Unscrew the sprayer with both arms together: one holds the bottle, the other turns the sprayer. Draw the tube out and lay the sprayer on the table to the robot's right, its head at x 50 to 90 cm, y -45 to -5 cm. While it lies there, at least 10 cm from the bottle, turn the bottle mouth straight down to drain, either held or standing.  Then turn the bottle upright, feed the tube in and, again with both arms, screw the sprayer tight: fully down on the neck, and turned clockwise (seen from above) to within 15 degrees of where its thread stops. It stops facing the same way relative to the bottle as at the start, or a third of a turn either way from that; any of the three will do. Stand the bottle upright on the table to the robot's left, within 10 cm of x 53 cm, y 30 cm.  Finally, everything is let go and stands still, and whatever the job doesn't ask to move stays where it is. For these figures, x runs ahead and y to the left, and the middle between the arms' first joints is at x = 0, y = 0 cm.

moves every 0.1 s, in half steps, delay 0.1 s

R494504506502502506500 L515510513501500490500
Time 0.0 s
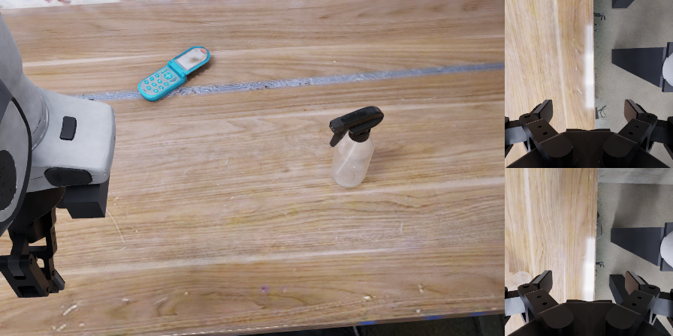C557 R581622319502600498509498400085e591535202 L457623305498600498506498400085e466534190

R487508509503504510500 L530520526501500482500
R481512515503504516494 L545532539502500474500
R477514516503504516494 L549534544502500472500
R481512517503504516495 L543526537502500474500
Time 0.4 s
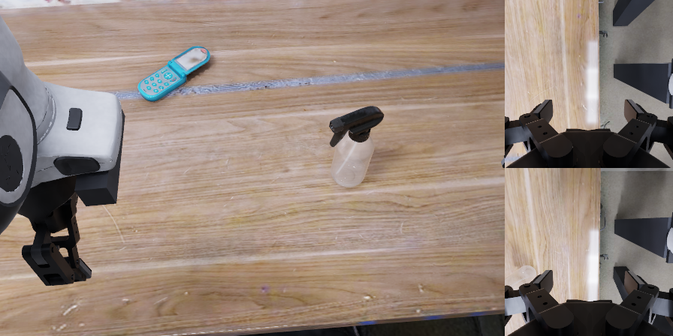C557 R579623320495600500507500400084e591535203 L462627310509600499506498400085e464532195

R481512517503504516500 L541526537502498474500
R479514516503504518500 L549528540502498472500
R481512517503502514500 L545530537502500474500
R481514515503504514492 L545530539502500474500
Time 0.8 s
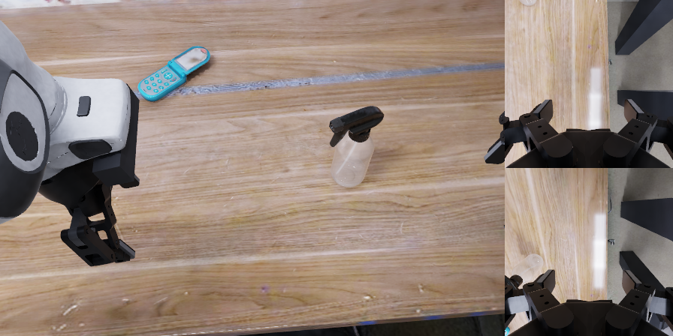C557 R575626324482598502503503400079e594533206 L473634318531595501507499400085e460529207

R479512516505504516492 L547526542504500472500
R481512515505504516495 L543526539502500474500
R481512515503504516500 L543530539502500474500
R477512516503504516500 L547528544504500470500
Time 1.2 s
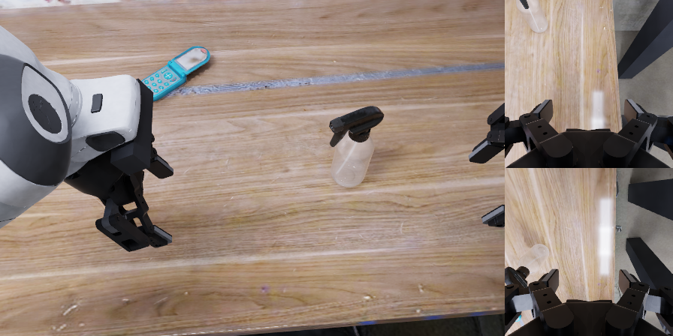C557 R571628327472596506499506400071e595532209 L482639326548588502507499400085e459527220

R481512517503504516500 L545528539504498474500
R481514517505504514492 L543530539502498476500
R479512516505504516492 L549526542502500472500
R479510514503504516494 L543526539502500472500
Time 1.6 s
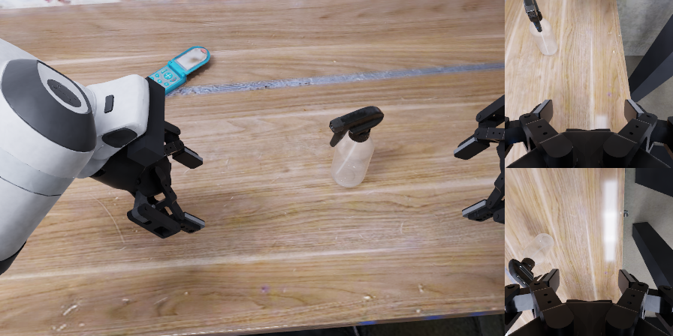C557 R567630330461592509495508400066e597532212 L491645334564577505508499400085e460528234

R481514517503504516500 L541532539502500474500
R481512519505504516500 L547526542504500472500
R481512515505504514500 L545524539504500474500
R481512515503504516492 L543530541502500474500
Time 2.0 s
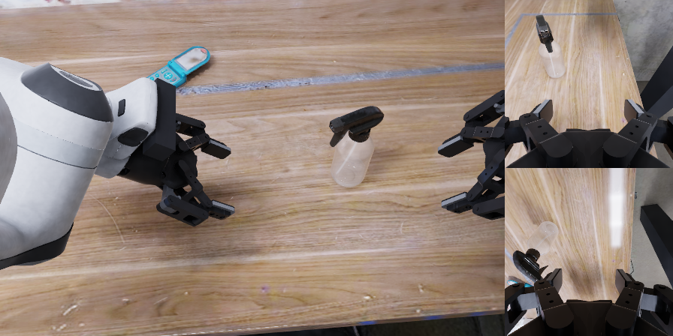C557 R563632333451586513490509401063e599531216 L500651342577563506508499400085e464532250

R481510519505504518492 L547526542502498472500
R481512517503504516494 L543524541504498474500
R481514517503504514500 L541530539504500474500
R477510516505504516500 L545526541504500470500
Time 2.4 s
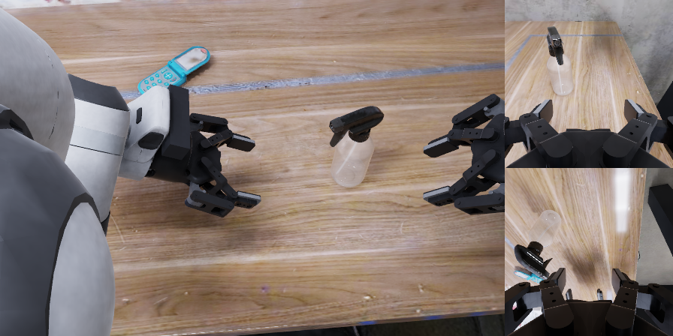C557 R560635336442580516486510401055e601530221 L509657349588548507509500400085e467538265

R483510519505504514500 L541526541502498474500
R483512517503504514492 L543532539502498474500
R479510518503506516492 L547524542504500472500
R481510519505504516494 L541526539504500474500
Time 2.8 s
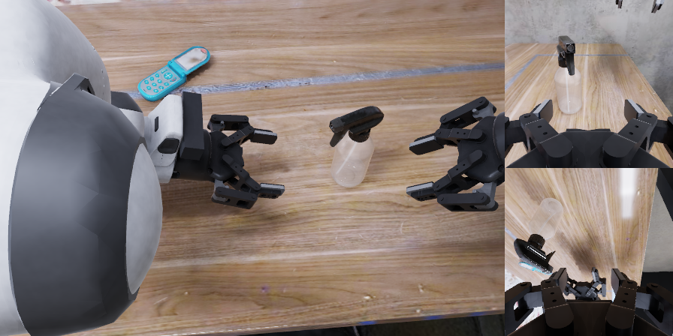C557 R556636339436574520482510402053e602529225 L517662356594532509509499400085e468547277

R485512515505504512500 L535528537502500476500
R485508515503504512500 L534516531502500478500
R487508513503504510500 L530516528501500482500
R489508511501502508500 L522518524501498486500
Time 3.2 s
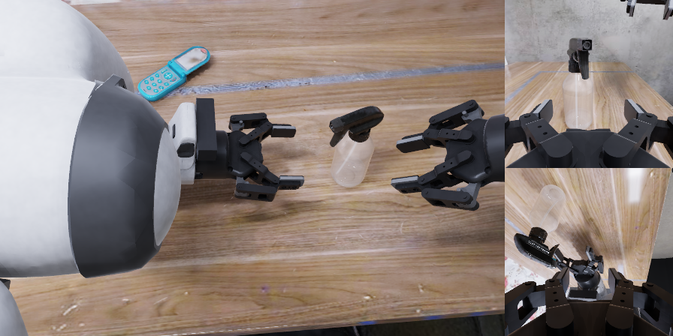C557 R553638342429566524477511403047e603529231 L525666363598515509509500400085e468559288

R491504509501500508500 L519510517501498488500
R491502507502500506495 L513506515501500490500
R494504506502502504495 L511506513503500492500
R494504504502502504495 L511506513503500492500
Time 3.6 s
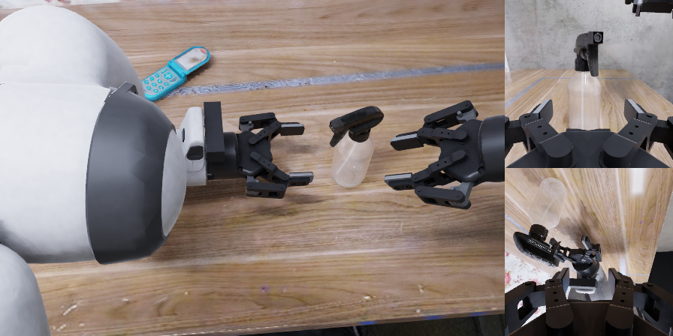C557 R551639343426562525476511404047e602528235 L529669367599507510510499401085e468565293

R496504506 L511506509501500492500
R498504506502500504500 L511506509501500492500
R494502506 L509506511500500494500
R496502504 L506504506
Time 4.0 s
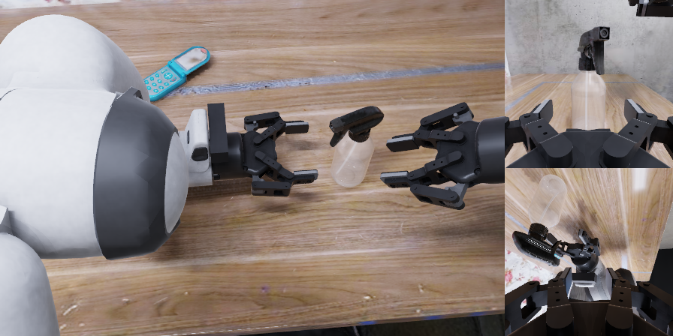C557 R550640344424560527475511404041e601528236 L532671369599501510510500401085e468570296

L504500504
hold
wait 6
L516506501
L530512500
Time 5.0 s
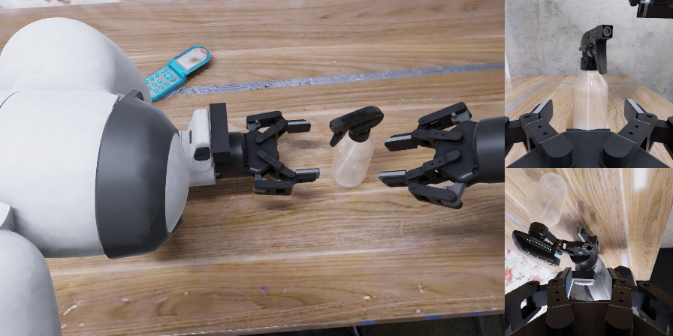C557 R550640344424559527475511404041e601528237 L533671369600500510510500400085e468571296

L556518502500498498500
L568520505
L544514503
L542508507
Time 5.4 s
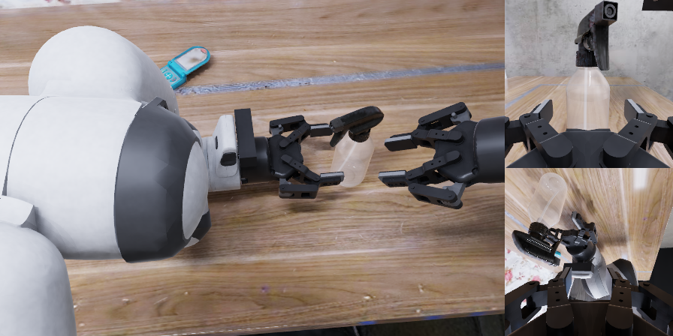C557 R550640344424559527475511404041e601528237 L543674370599499511511499401085e471574297

L550502508
L546504505
L538508503
L520506505
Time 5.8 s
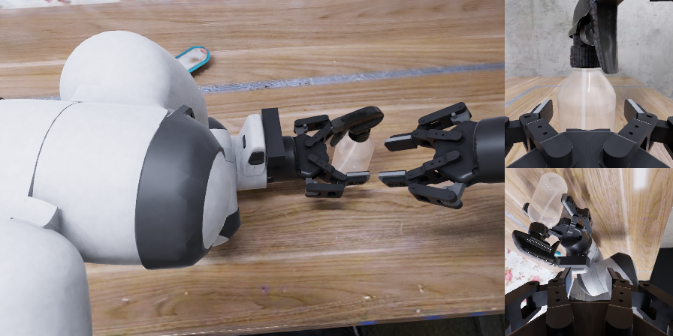C557 R550640344424559527475511404041e601528237 L553674370599499511510499401085e475576298

L520504505
L524504502
L510502501500500502460
L500502502500500502460
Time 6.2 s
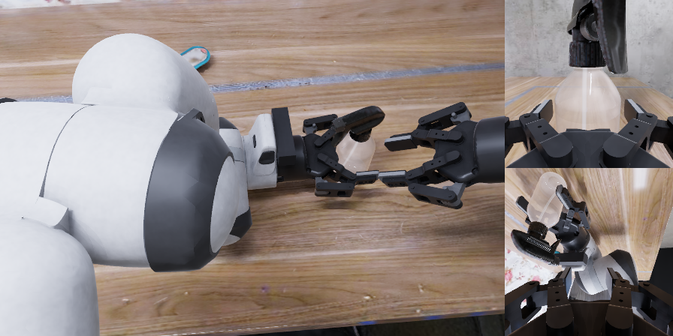C557 R550640344424559527475511404041e601528237 L556675371599499511511499401083e476577298

L498502500500500500460
L500502498500502500460
L500502498500502500460
L500502500500500500460
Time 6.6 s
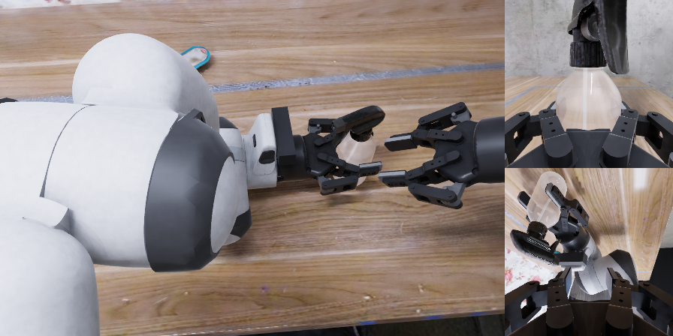C557 R550640344424559527475511404041e601528237 L556675371599499511511499401051e476577298

L500502500500500500460
L500502500500500500460
L500502500500500500460
L500502500500500500460
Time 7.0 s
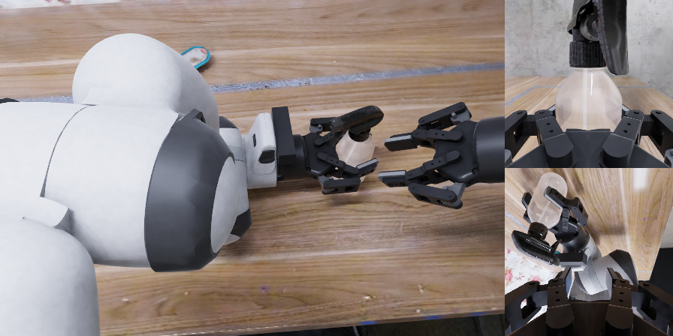C557 R550640344424559527475511404041e600528237 L556675371599499510510499401045e476577298

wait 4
R489504507501504508500 L498478500
R481506515503506516500 L494456500
R474514520504506520500 L466450501500490502490
R474514524504506520500 L440460502500484502490
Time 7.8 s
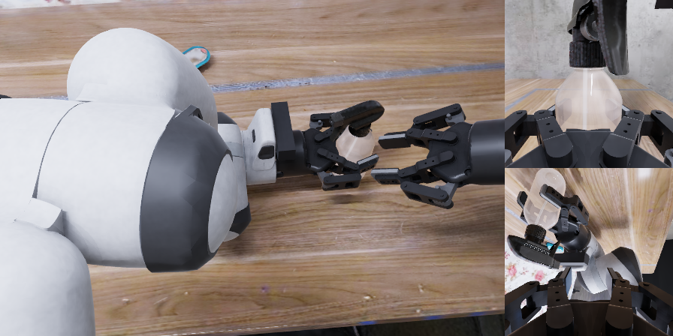C557 R547641346420553530471510405041e599528241 L555670372599499511511500401045e475574297

R474510524506506521500 L430476497500482498490
R474510522504506520500 L436480499500482496490
R472510522504508520500 L438482503500482498490
R474512520504506520500 L438482501500482500490
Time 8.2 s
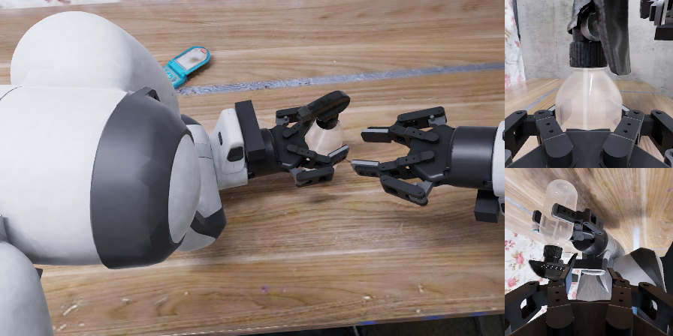C557 R542643351415539535465508407041e592529251 L541667373597499524524499403045e470566293

R472512520504506520500 L432482501500482500490
R474512522504506522500 L432482501500482500490
R474512522504508520500 L436482499502482500490
R468514524506508525500 L444482500502484498490
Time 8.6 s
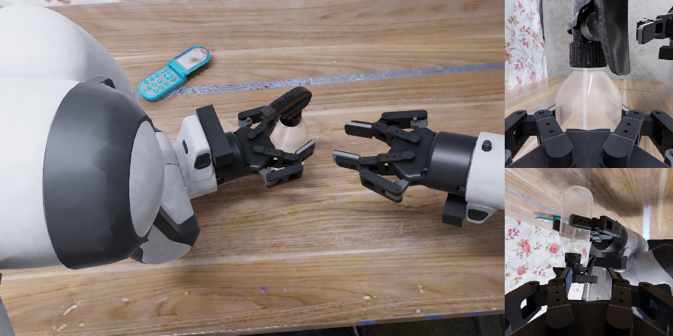C557 R537645355412526540460506408041e585531261 L529665373594500535535499406045e465561290

R462514527506510529500 L452486500500486498490
R460516529506508527500 L474490500500492498490
R464516525505506518500 L494490500
R470504522503504514500 L506492498
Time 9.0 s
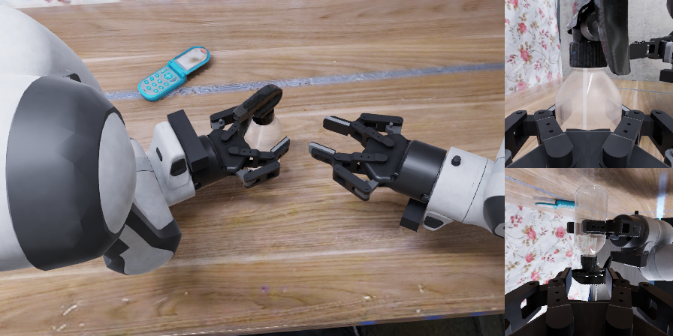C557 R529648361412506546454502411041e573538274 L518663374590500544544499410045e462558288

R479502516501504512500 L504494500
R489504507499502508500 L500494502
R488504505 L500494500
R487498507
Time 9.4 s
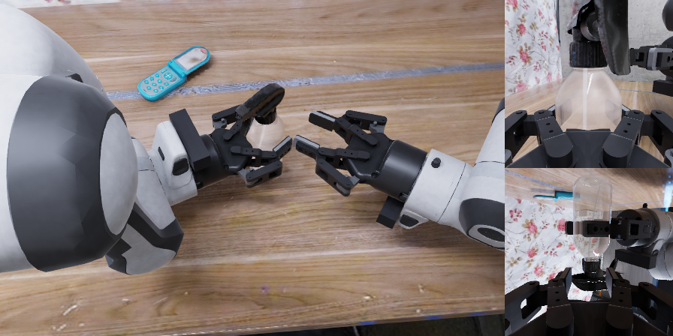C557 R525649364412500548452500412041e569542279 L519663374590499544544499410045e462558288

R483498507
R486502505
R486502505
R485502507
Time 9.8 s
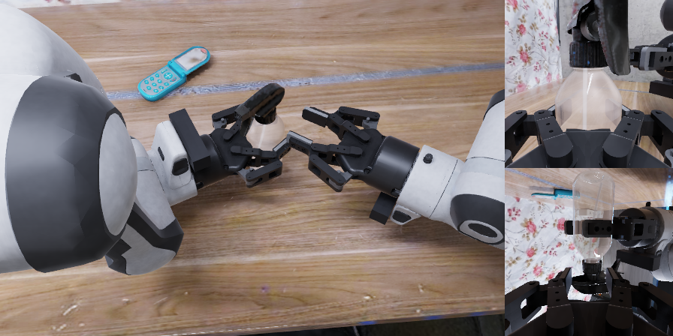C557 R522649365412500548452500412041e568542279 L519662374590499544544499410045e462558288

R488500505
R494502502
hold
hold
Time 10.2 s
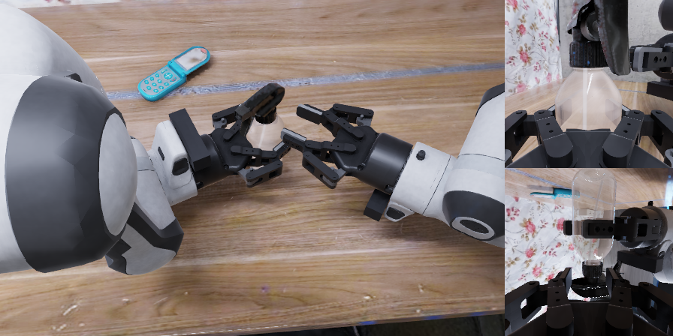C557 R520649366412500548452500412041e567542280 L519662374590499544544499410045e462558288

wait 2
R482498505
R463496509
R455496517
R460498519
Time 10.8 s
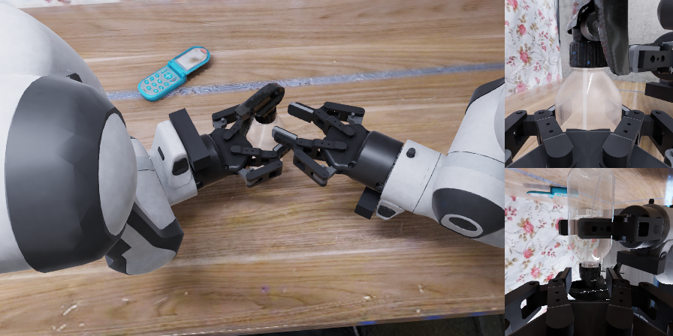C557 R516648367412500548452499412041e566543280 L519662374590499544544499410045e462558288

R477502516
R483502511
R490502505
R496500504
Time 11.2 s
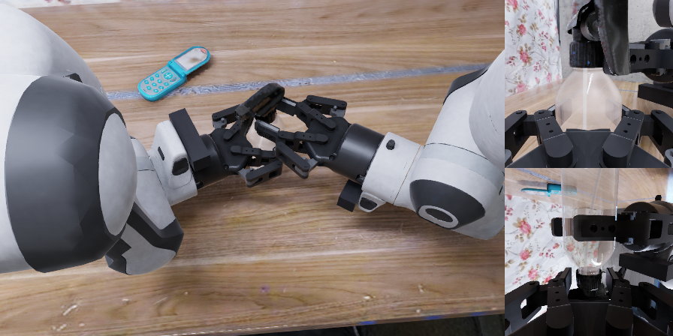C557 R511648370412500548452499412041e564544280 L519662374590499544544499410045e462558288

R500502502500498500460
R500502500500498500460
R500500500500498500461
R500498500500500500470
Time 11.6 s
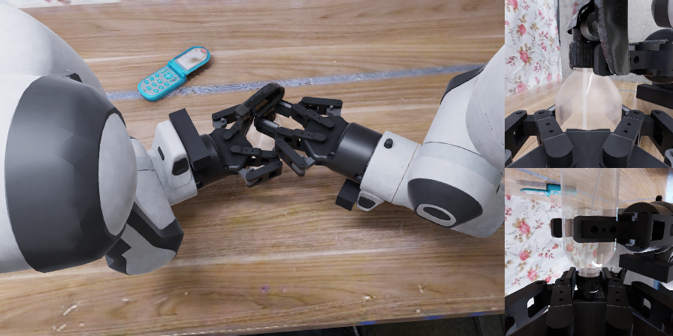C557 R511649370412500548452499412030e564544280 L519662374590499544544499410045e462558288

R500498500500500500470
R500498500500500500470
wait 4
R500500500500484500490 L500502498500506502490
R500500500500468500490 L500502498500510502490
R500498502500458502490 L502500500500510500490
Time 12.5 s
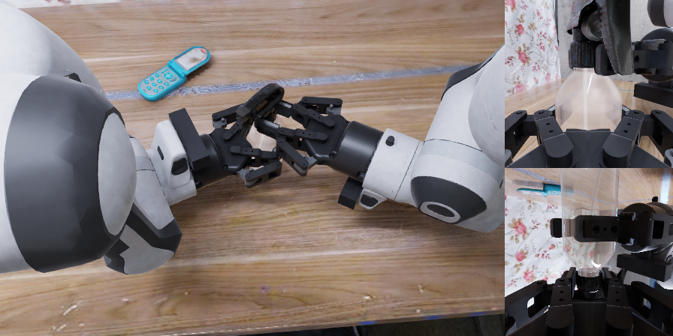C557 R510648370409500542458500409030e564545281 L519662373591500542542500409045e462558288

R500502504500462502490 L502504502500510500490
R500504500500462500490 L500506496500510500490
R498500500500462500490 L500502498500510500490
R500500502500460502490 L500502500500510500490
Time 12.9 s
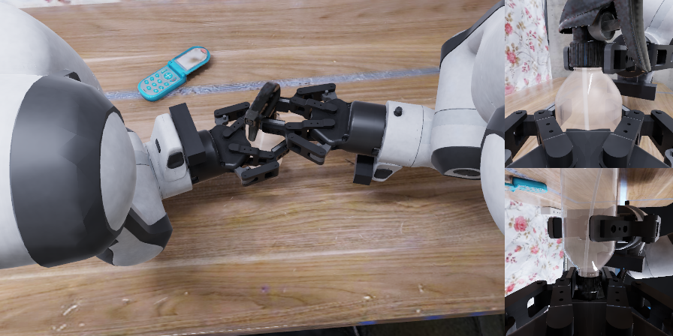C557 R510648370401500515485499401030e564551289 L519662373593499536536500407045e461559289

R500502500500460502490 L500502498500510500490
R500502500500460502490 L500504498498510500490
R500502500500462500490 L500502500498510500490
R500500502500462500490 L500502500500510500490
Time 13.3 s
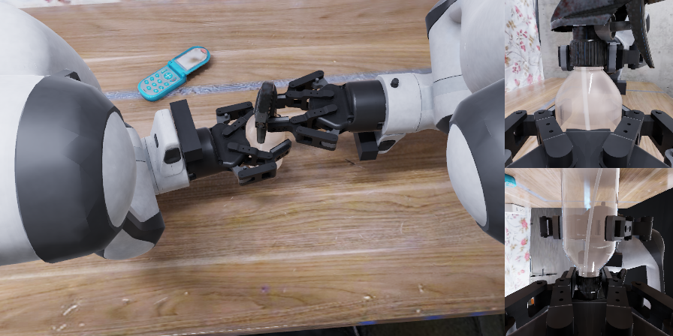C557 R510648370400500490510500400030e564559297 L520662372595499530530499405045e461561290

R500502502500460502490 L500502500500510500490
R500502500498460502490 L500504500500510500490
R500500500498462502490 L500502500500510502490
R500498500500462502490 L500500502500510500490
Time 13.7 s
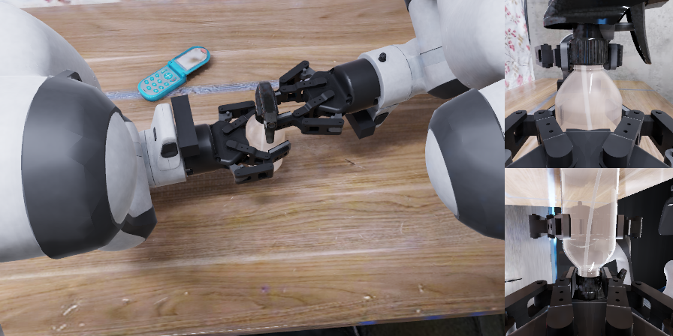C557 R510648370408500461539499408030e565572305 L520662371598500522522500402045e461562291

R500498500500460502490 L500500500500510500490
R500498500500476502490
R500496500500492502490 L500502504
R502486498
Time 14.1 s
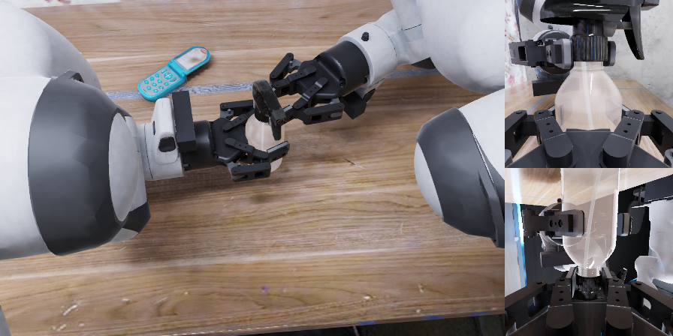C557 R510647370418500443557500418030e566582311 L520663371599500517517500401045e461564292

R500482498
R500486498
R500490496
R500490496
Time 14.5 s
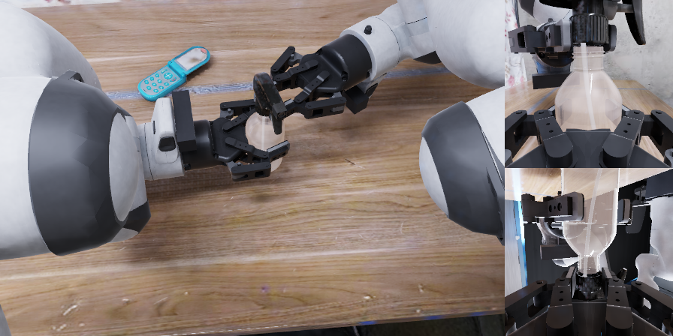C557 R510644371418500443557500418030e567580310 L520662371599500517517500401045e461564292

R500488496
R498488498
R498494498
hold
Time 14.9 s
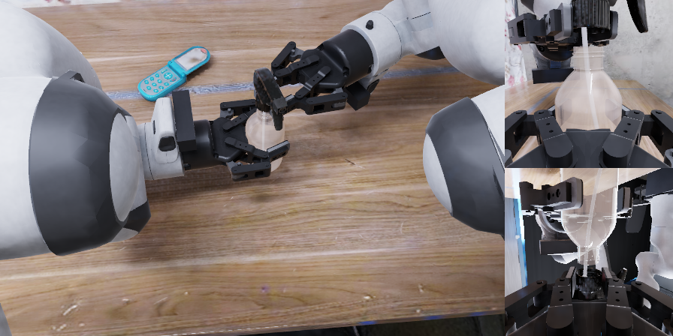C557 R510641370418500443557500418030e567578309 L520662371599500517517500401045e461564292

R500502498
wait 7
R500482500
R500462502498504498490
R502438506
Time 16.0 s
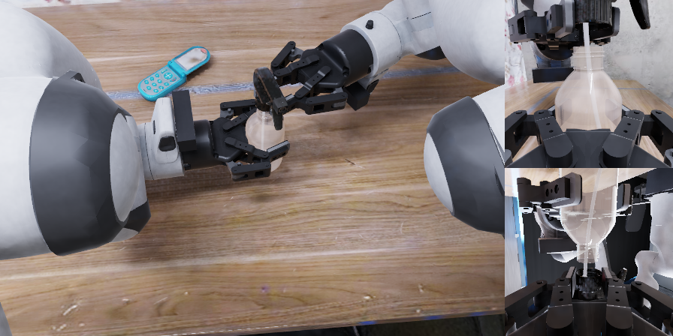C557 R510640370418499443557500418030e567577309 L520662371599500517517500401045e461564292

R503428510
R503440510
R501442512
R499438516
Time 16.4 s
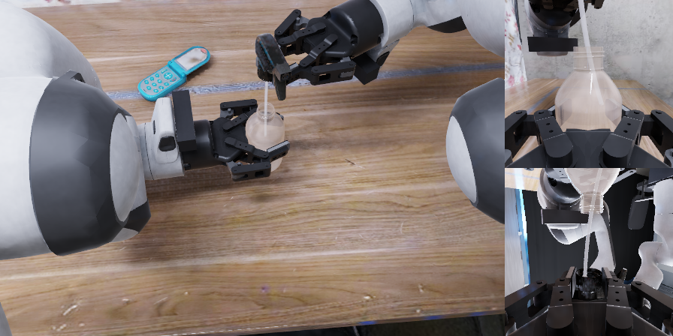C557 R511626372417500444556499417030e569570306 L520662371599500517517500401045e461564292

R499438516
R499440512
R499442508
R506456504503500492490
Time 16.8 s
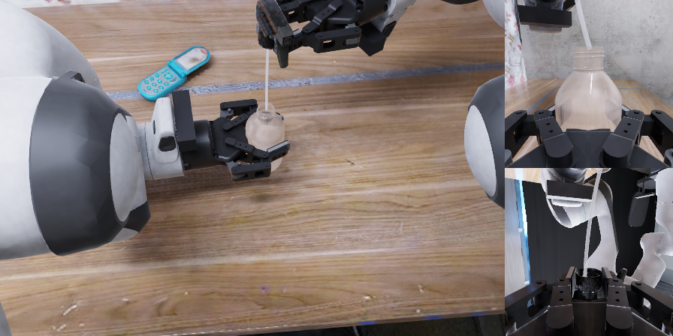C557 R511615375417500444556499417030e571567305 L520662371599500517517500401045e461564292

R514474501507498484490
R524490500512498473490
R526490500514498467490
R530504500517498463490
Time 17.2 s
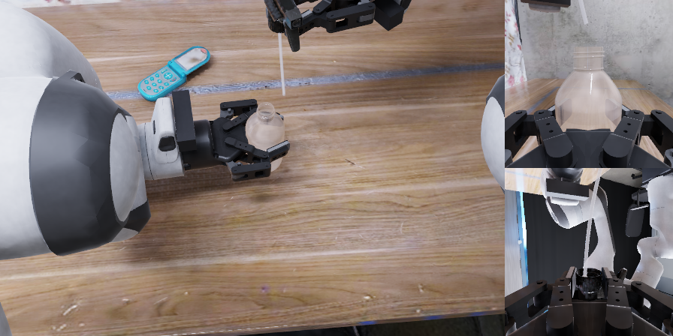C557 R515609375419514443557496418030e572562302 L520662371599500517517500401045e461564292

R534522501515498463490
R538552503515500465490
R540560503515498465490 L500500500500498500490
R540558503515498465490
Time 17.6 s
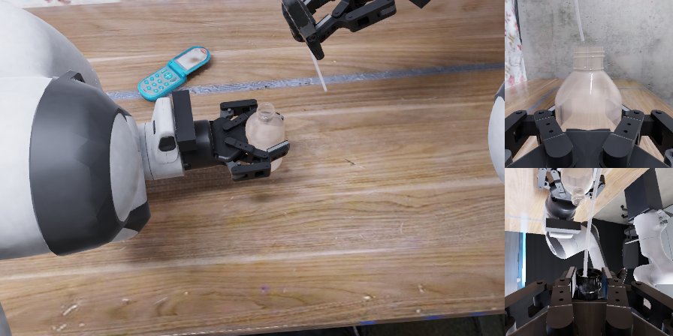C557 R522615376427541445556490418030e571558298 L520662371599500517517500401045e461564292

R540556503514498467490 L500500500500496500490
R524538502509500481490
R526538498509500481490
R536548503512500473490 L500500500500498500490
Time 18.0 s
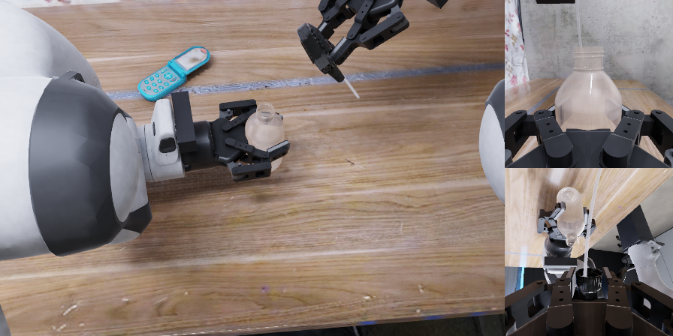C557 R529625377438559449555486418030e568556296 L520662372598499519519500402045e461564292

R530542502512498477490
R524542500509498481490 L500500500500496500490
R536550505510500475490
R534546505510500477490 L500498502
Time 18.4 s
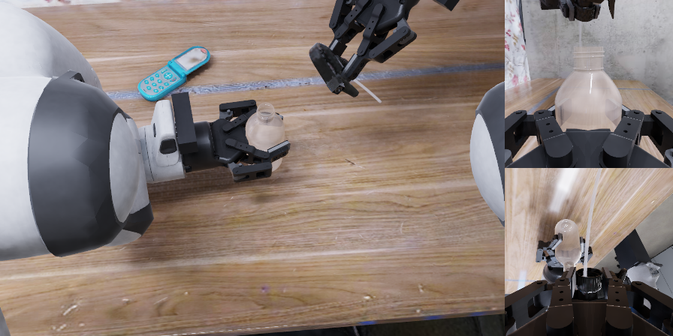C557 R535632378448571452554484417030e566555294 L520663372598500520520500402045e461563292

R528544500510498479490 L498500502500498500490
R538550505512498477490 L498502502500496500490
R538548503512500479490
R534550503510500479490
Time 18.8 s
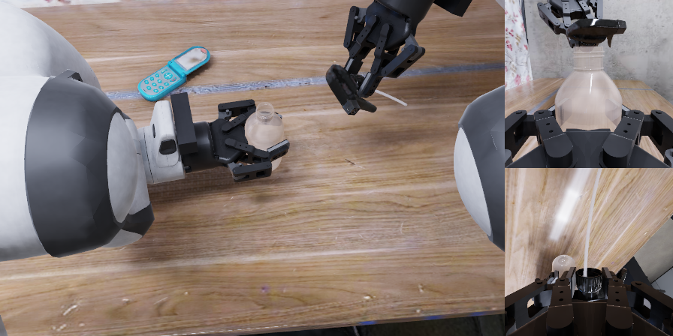C557 R543643379462582458551480416030e562554292 L519663372598500521521500402045e461563291

R540550505512498475490 L500498502500496500490
R538550507510498477490
R538552505510500479490
R543554509510500477490
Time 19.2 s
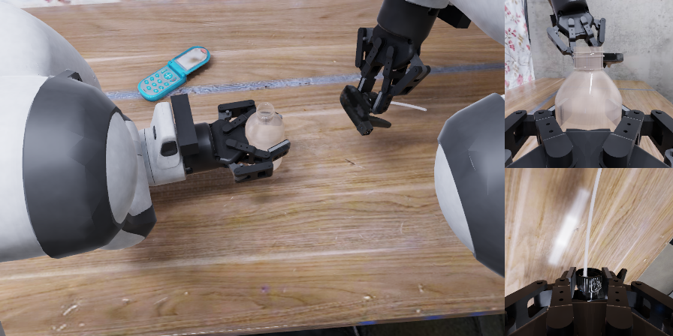C557 R550654380477590463549478416030e559554290 L520662372597500523523499403045e461562291

R546554507512498475490 L500500502500496500490
R542554507510498477490
R543554509512500477490 L500500500
R547554510512500477490
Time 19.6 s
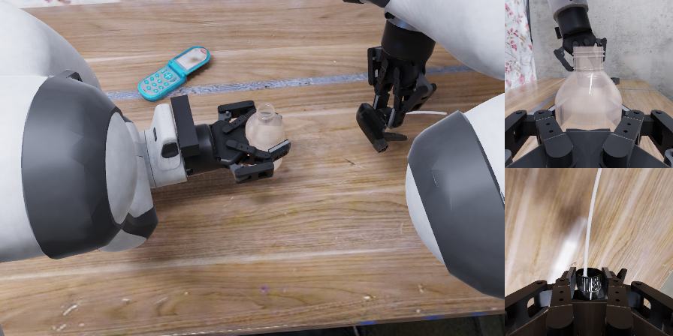C557 R560666382494595471546476414030e555557290 L520663372597500524524500403045e461562291

R528532504507500484490
R518534501505500490490 L500500502500498500490
R518540505505500490490
R528552506505500488490
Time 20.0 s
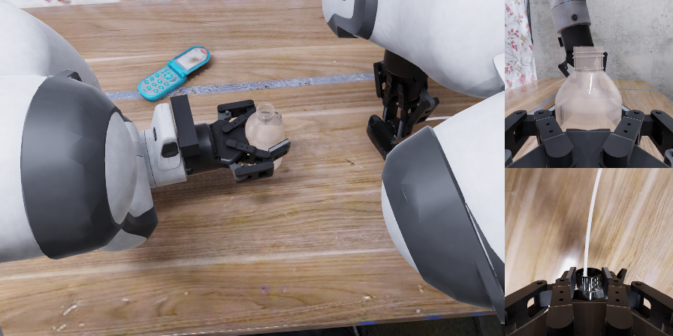C557 R565673383503597475544476413030e552559291 L520662372597500524524500403045e461562291

R518546503503500490490
R508520507
R504514504
R502518502
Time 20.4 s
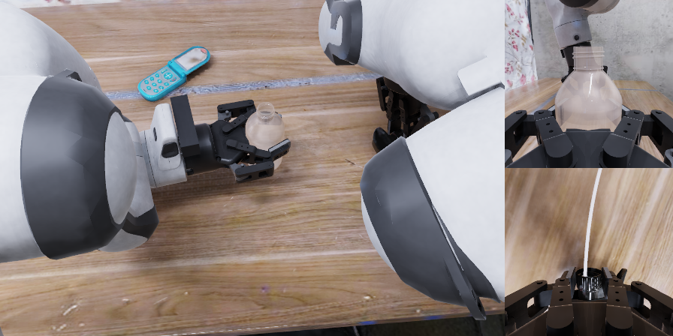C557 R569682384510597477542475413030e549564293 L520662372597500525525500403045e461562291

R500524502
R500518502
R500512502
R500512502
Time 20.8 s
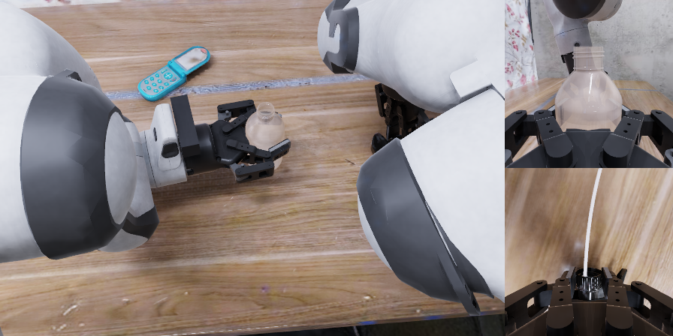C557 R569686384510597477542474413030e549566294 L520662372597500525525500403045e461562291

R500512502
R500510502
R500508504
R500504504
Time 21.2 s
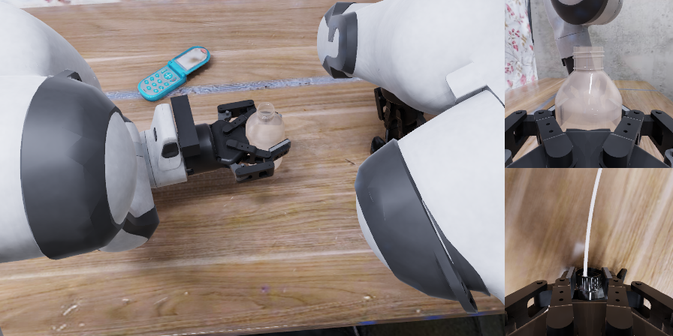C557 R569689383510597477542475413030e549567295 L520662372597500525525500403045e461562291

R500502504
hold
hold
R500500502502500500514
